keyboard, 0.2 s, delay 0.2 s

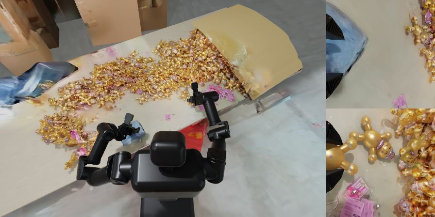R 230 1286 828, -9 86 50, 98 0 18, 42. L -227 1243 556, 24 82 52, 91 0 -42, 58. Camera 1346, -1 87 50, 100 1 0

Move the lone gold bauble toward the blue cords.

R> a28 r1 s10 q3 x11 L> x1
